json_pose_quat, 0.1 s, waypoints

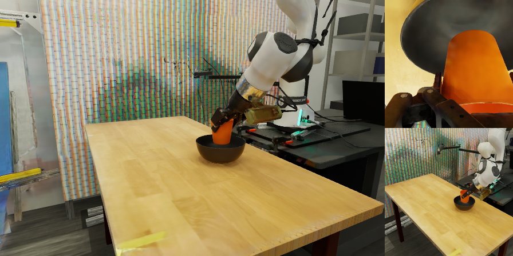R 495 171 112, 11 -63 -77, 98 17 0, 74. Camera 951 869 319, -43 -87 -24, -90 44 0
{"arm": {"position": [0.495, 0.171, 0.112], "rotation": [0.258, 0.605, 0.721, -0.217], "gripper": 0.074}}

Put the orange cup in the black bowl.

{"arm": {"position": [0.494, 0.168, 0.081], "rotation": [0.261, 0.604, 0.721, -0.219], "gripper": 0.035}}
